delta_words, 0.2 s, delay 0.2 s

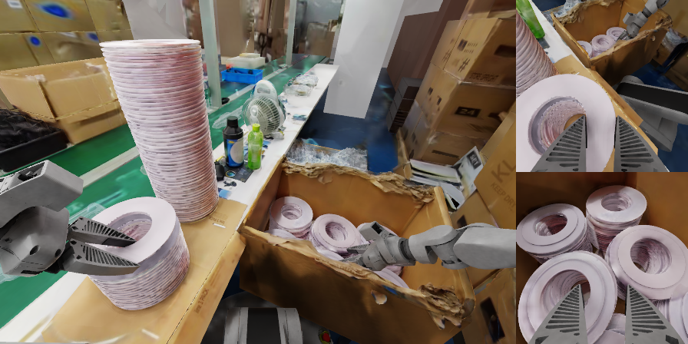R 334 707 437, -38 83 41, 75 1 66, 75. L -241 365 227, 45 85 29, 52 2 -86, 50. Base. Camera 543, 1 59 81, 100 -2 0

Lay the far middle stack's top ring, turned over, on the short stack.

R left 2 down 5 tipaway 0 open 1 L left 2 down 2 away 3 tipleft 1 close 11 B500500500
